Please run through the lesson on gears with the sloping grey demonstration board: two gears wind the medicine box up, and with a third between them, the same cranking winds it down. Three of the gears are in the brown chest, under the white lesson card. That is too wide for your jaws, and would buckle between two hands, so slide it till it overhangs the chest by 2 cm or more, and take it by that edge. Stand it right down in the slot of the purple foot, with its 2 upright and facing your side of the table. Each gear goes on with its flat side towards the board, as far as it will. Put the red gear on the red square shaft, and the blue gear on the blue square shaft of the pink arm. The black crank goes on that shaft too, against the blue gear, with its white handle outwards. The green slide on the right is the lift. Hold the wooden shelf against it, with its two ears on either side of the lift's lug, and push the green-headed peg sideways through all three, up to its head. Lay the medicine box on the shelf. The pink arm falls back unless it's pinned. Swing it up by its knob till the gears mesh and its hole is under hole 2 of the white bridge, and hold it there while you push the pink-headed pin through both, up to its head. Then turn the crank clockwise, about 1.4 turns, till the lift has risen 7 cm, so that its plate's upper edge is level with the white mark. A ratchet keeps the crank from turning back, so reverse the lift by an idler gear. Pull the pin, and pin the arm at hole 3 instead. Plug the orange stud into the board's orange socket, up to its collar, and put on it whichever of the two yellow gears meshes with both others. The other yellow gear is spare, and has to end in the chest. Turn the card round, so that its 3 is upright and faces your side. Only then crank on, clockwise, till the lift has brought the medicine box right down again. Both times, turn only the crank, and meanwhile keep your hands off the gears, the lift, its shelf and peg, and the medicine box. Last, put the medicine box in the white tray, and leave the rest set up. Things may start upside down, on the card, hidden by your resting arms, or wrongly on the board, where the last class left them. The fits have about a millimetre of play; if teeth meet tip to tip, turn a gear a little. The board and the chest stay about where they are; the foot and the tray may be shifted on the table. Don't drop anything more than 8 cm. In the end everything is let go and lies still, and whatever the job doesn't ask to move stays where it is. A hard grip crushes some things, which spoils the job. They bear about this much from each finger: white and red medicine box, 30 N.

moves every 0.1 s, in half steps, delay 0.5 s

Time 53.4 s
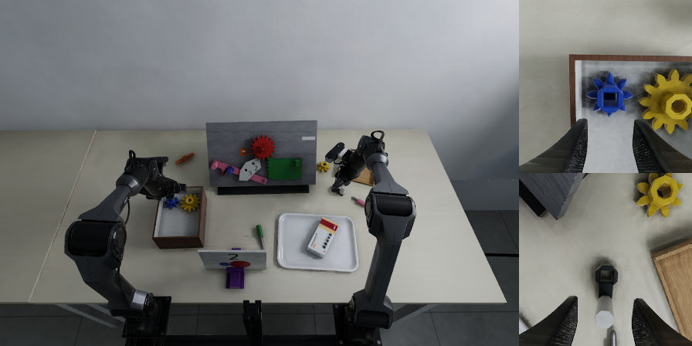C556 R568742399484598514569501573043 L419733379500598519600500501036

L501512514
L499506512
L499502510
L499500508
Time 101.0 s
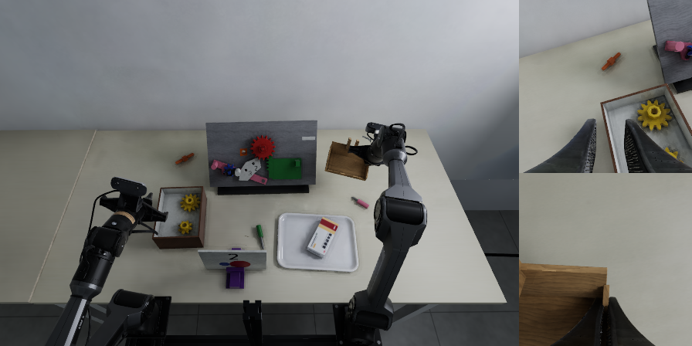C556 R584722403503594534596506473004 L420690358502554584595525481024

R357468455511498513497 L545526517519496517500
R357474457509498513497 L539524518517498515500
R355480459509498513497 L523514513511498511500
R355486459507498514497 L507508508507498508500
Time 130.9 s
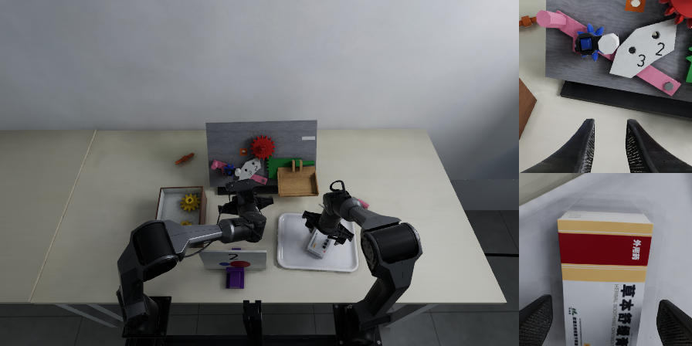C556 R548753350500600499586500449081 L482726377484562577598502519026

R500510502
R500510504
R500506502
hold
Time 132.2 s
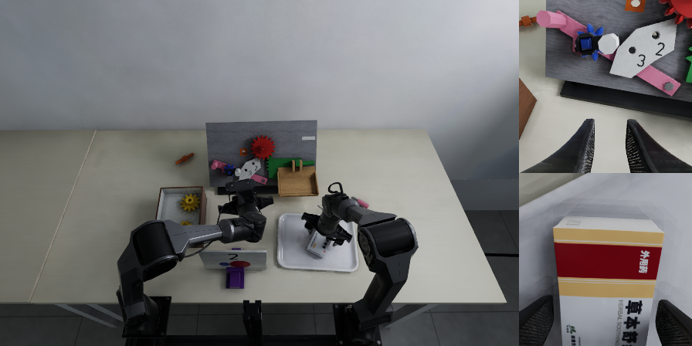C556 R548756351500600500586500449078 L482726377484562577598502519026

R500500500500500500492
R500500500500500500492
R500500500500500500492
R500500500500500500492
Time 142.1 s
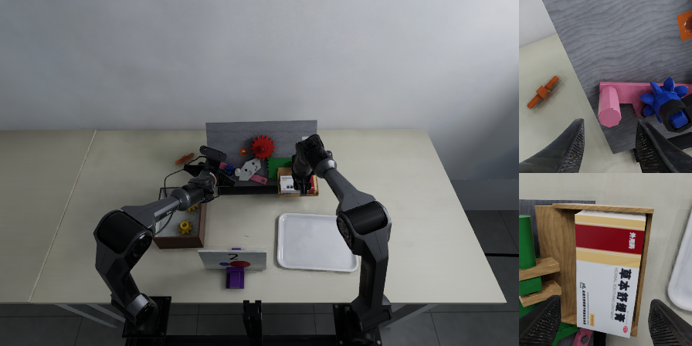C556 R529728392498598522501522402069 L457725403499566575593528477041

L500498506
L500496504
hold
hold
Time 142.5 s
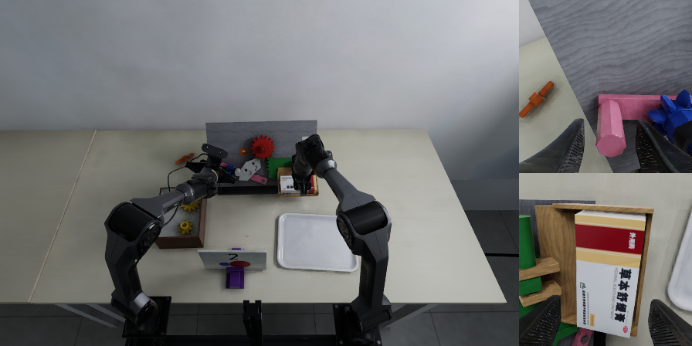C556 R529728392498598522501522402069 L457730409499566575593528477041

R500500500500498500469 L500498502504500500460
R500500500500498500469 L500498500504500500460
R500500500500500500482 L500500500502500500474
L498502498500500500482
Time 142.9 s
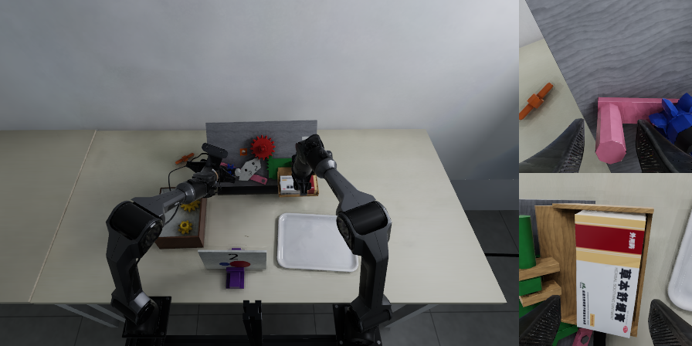C556 R529728392498598522501522402069 L457730410499566575593528477041

L498502496500500500482
L498502498500500500482
hold
R522504495492504507500 L502494504498504506490
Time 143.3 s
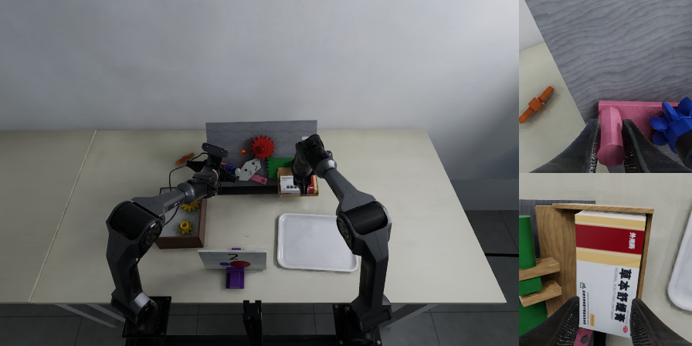C556 R529728392498598522501522402039 L457730410499565576593528477020

R543508487485508513500 L505488508499506510490
R585518474474516530500 L515474519499514520490
R618526464467524542500 L524466527500520526490
R636536461473530552500 L532460530500524530490
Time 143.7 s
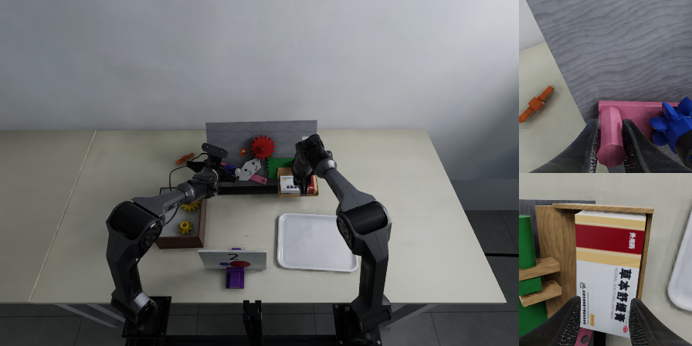C556 R529728392498598522501522402039 L457730410499564576593528477020

R638538463482532555500 L534458532498526532490
R636542467495534554500 L538458532498526532490
R634544471505534552500 L540460529498526532490
R635546475515538547500 L542464527498524532490
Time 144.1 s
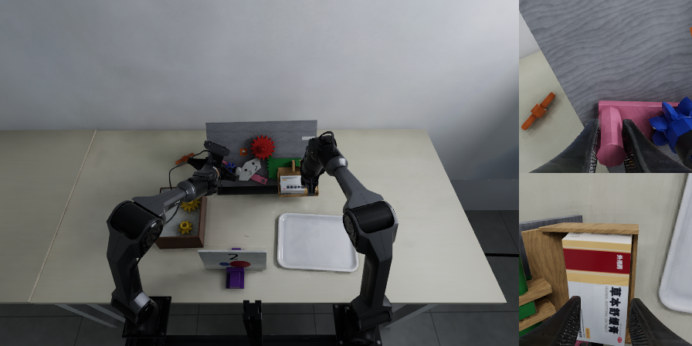C556 R537730390489598514493513401039 L458728412499565576590533473020

R637550481521540543500 L544466525498524532490
R637558481522544537500 L544470523498524530490
R635562481524544533500 L543472519498522528490
R609552485522536523500 L537478516500518524490
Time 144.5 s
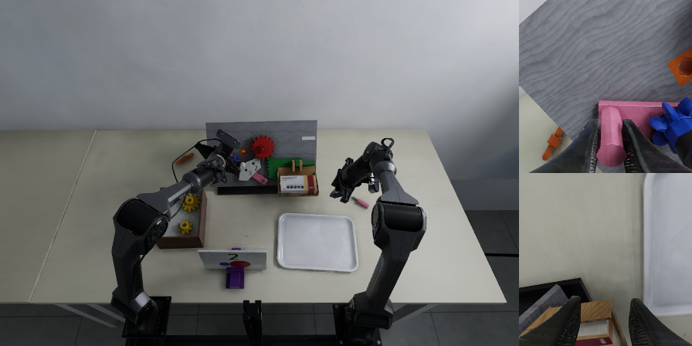C556 R560736383462592508472497404039 L464721417499565576579547461020

R583542489517528515500 L531484510499516520490
R546528495509516509500 L525488508499512516490
R518518497502506506500 L524488506499512516490
R502514498 L520490505499510512490
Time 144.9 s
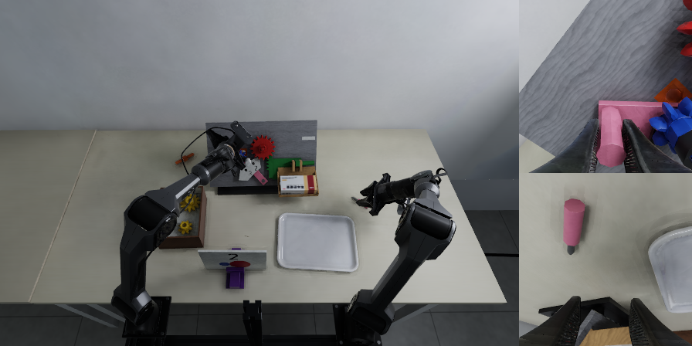C556 R584742379446579529450498413039 L471716422499565576563559450020

R500512498 L516492503499508510490
R500510498 L510496501498504506490
R500512498 L506498500
R498508500
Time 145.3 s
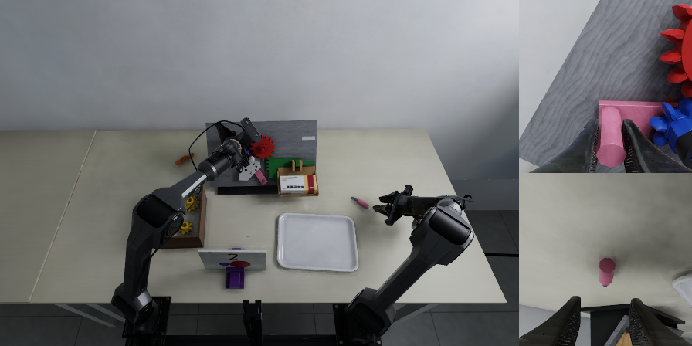C556 R597747377446571544438502422039 L476713424499565576553565446020

R498506500
hold
hold
hold
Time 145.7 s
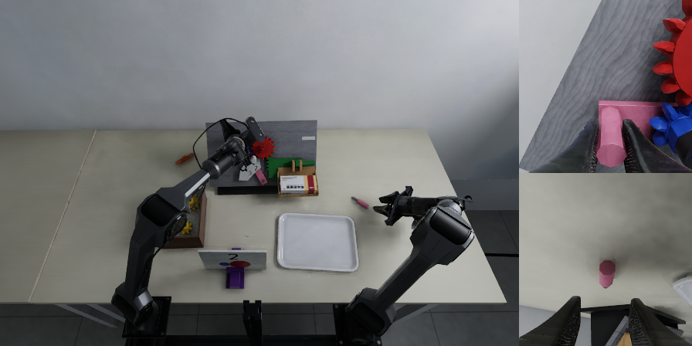C556 R597748377446571544438501422039 L478713425499565576548567444020

hold
hold
hold
R492508507
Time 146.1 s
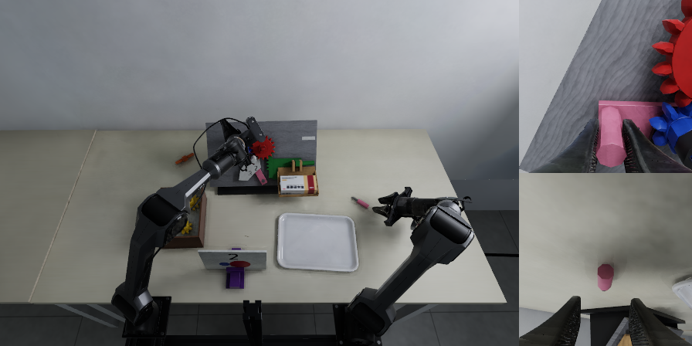C556 R597749377445571544438500422039 L478713425499565576548567444020

R487514511
R477530520502502500500
R466542528
R464546526
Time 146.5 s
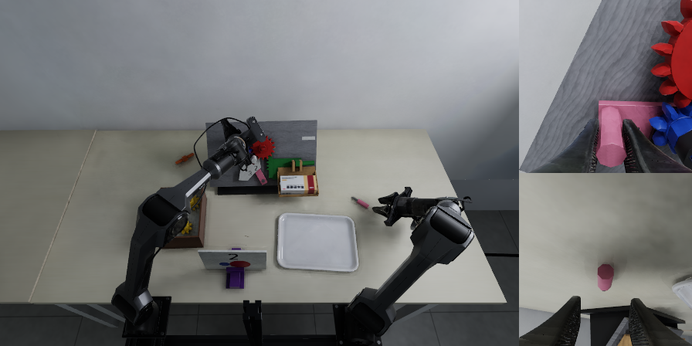C556 R597749377445571544438500422039 L478712425499565576547568443020

R467542524
R479530517
R487520511
R492510505
R496506500
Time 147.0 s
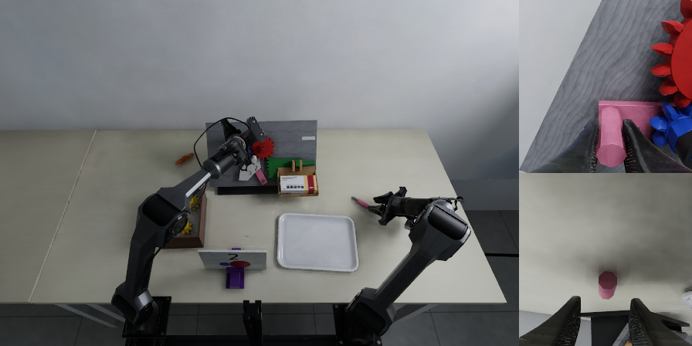C556 R593753380445570545437501422039 L478712425499565576547568443020

R496504498
R498504498
R498504498
R498504498
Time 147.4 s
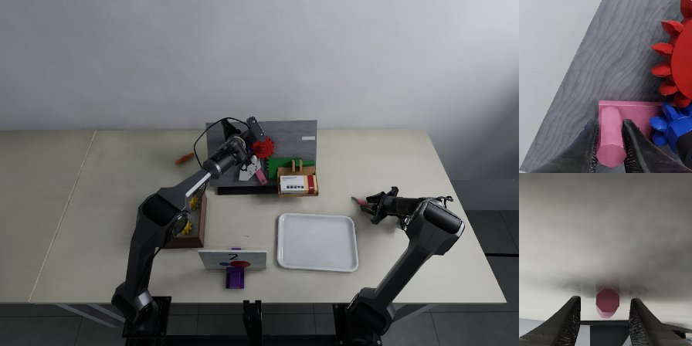C556 R590758383445570545437501422039 L478712425499565576547568443020

R498502498
hold
hold
hold
R500500500500502500461
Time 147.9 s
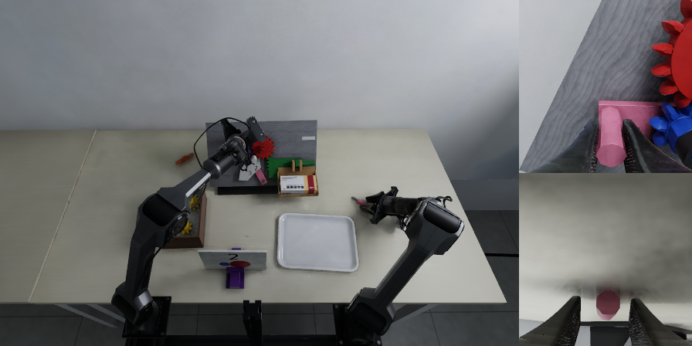C556 R589758383445570545437501422039 L478712425499565576547568443020

R500500500500502500461
R500500500500500500476
R500498500500500500485
R500498500500500500485
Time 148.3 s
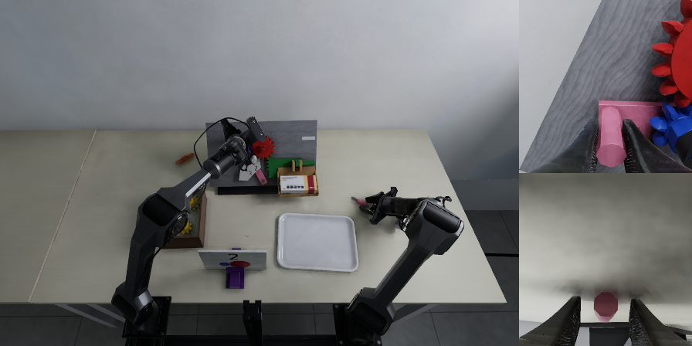C556 R589758383445570545437501422039 L478712425499565576547568443020

R500498500500500500485
R500490500
R500480500
R493456488501494492490
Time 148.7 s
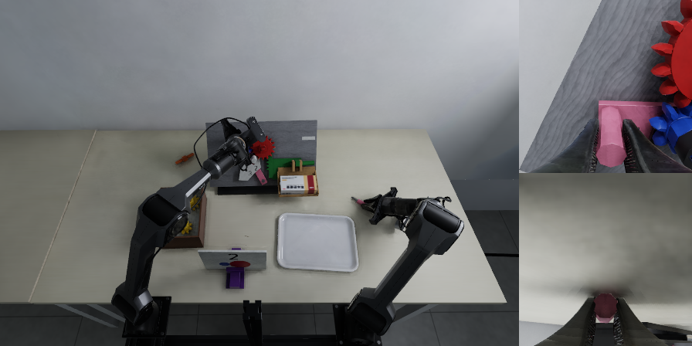C556 R589759383445570545436500423015 L478712425499565576547568443020

R487432479503490482490
R469428450505472458490
R457440427508458437490
R458460415513442419490
R469474416518434411490
R484480431522430408490
R493482446526426408490
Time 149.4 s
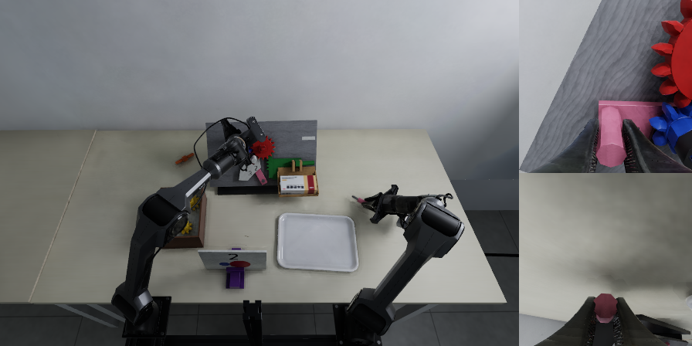C556 R588752381448573544439505421015 L478712425499565576547568443020

R498476472532424412490
R501470490535422414490
R493460512539420417490
R484454529543416419490
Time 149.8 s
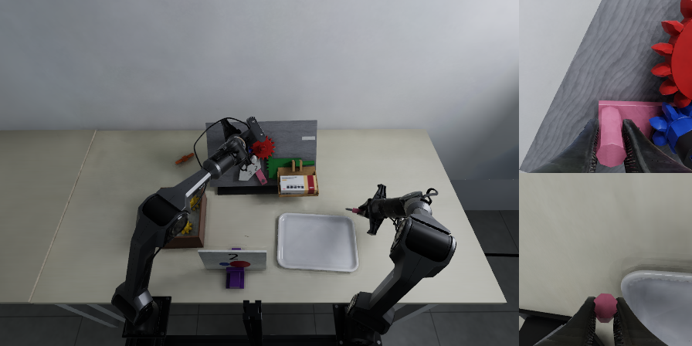C556 R579745368469588537474529408015 L478712425499565576547568443020

R469446546545414423490
R458440559547414425490
R444434570547416425490
R437430576549416425490
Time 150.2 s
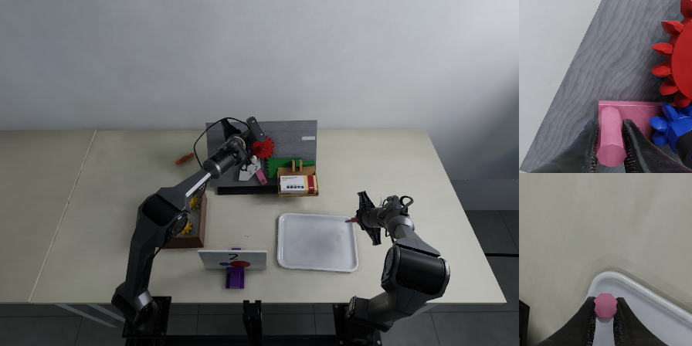C556 R577742361494590543531543415015 L478712425499565576547568443020

R421426581551418425490
R411426586553422422490
R397434585552428429490
R385434586552430435490
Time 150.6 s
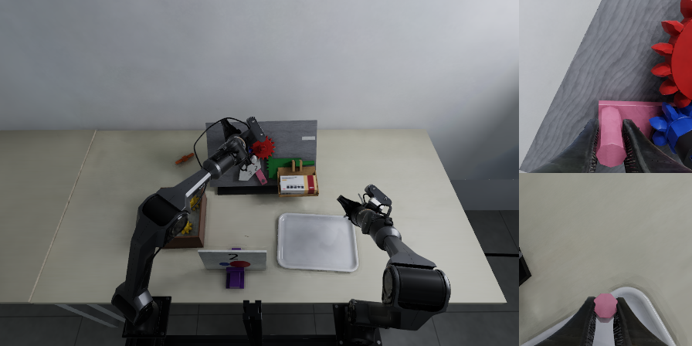C556 R571736367503578562580535452015 L478712425499565576547568443020

R369436579553432444490
R358440569553432452490
R349450556550436461490
R345458546548438467490
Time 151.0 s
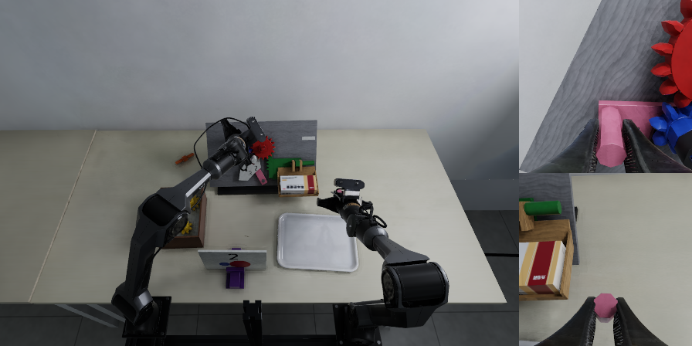C556 R557727379497560580600503502015 L478712425499565576547568443020

R342468534546440471490
R341476526544442475490
R349488518541448481490
R357496513537452486490
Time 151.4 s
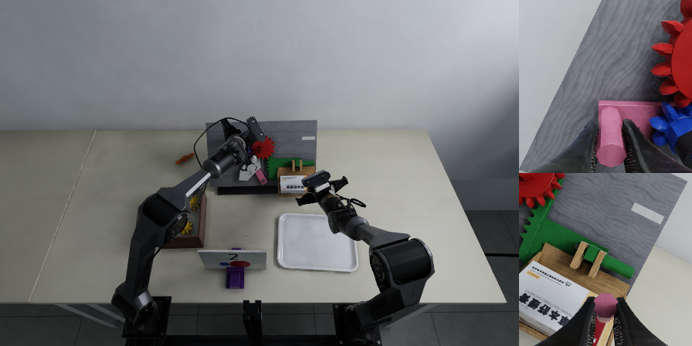C556 R536720390479542588588470536015 L478712425499565576547568443020

R383504518531460490490
R405508524526468492490
R444508530518480497490
R472504532512490501490
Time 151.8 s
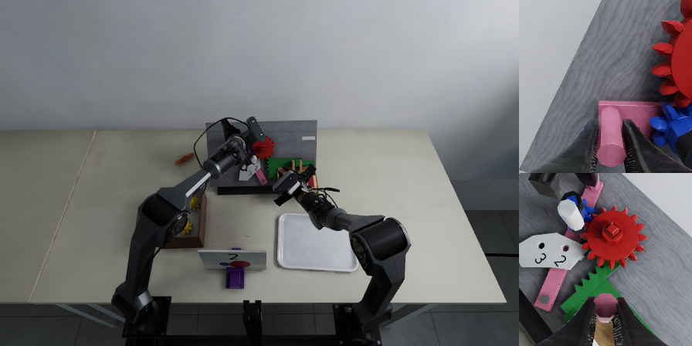C556 R511719395455529585566447553015 L478712425499565576547568443020

R489494523508496503490
R497486516508498503490
R499482510506500504490
R499480510508498503490
